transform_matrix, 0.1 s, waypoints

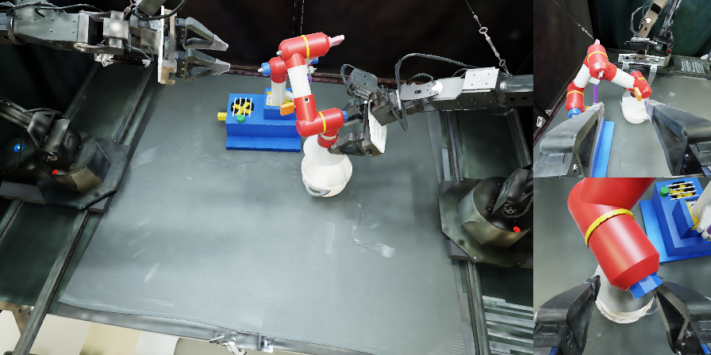R 83 -115 159, -1 77 -64, 100 -3 -5, 56. L 84 104 345, 26 -92 -30, -96 -28 2, 48. Camera -426 -59 777, 53 9 -84, 15 -99 -2
right matrix: 0.054 0.998 -0.009 0.083 0.643 -0.028 0.766 -0.115 0.764 -0.048 -0.643 0.159; gripper: 0.056
left matrix: 0.101 -0.961 0.258 0.084 -0.279 -0.276 -0.920 0.104 0.955 0.021 -0.296 0.345; gripper: 0.048

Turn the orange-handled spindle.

right matrix: 0.057 0.998 -0.005 0.083 0.629 -0.031 0.777 -0.113 0.776 -0.047 -0.629 0.164; gripper: 0.058
left matrix: 0.090 -0.961 0.260 0.085 -0.280 -0.275 -0.920 0.104 0.956 0.010 -0.294 0.345
